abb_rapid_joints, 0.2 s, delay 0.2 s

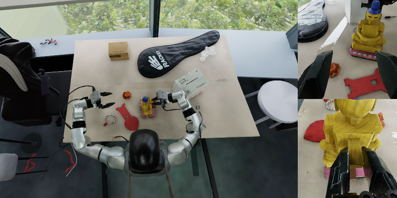R joints -55 -49 29 13 33 19 74, 306 -54 120, -3 88 -48, 100 2 -2, 16. L joints -53 79 -34 26 -64 6 -78, 317 176 192, 28 -92 -28, -96 -29 0, 54. Camera 3 -15 1039, 33 -2 -94, -6 -100 0
T_ROB_R: MoveAbsJ [-54.8,-48.8,29.2,12.8,32.8,19.2,73.6], vmax, fine, tool0;
T_ROB_R: g_MoveTo 15.9;
T_ROB_L: MoveAbsJ [-52.8,79.3,-34.2,25.8,-64.3,6.4,-77.6], vmax, fine, tool0;
T_ROB_L: g_MoveTo 54.3;

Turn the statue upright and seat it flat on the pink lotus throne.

T_ROB_R: MoveAbsJ [-54.4,-48.4,29.3,12.7,32.7,17.6,74.0], vmax, fine, tool0;
T_ROB_R: g_MoveTo 0.0;
T_ROB_L: g_MoveTo 53.7;
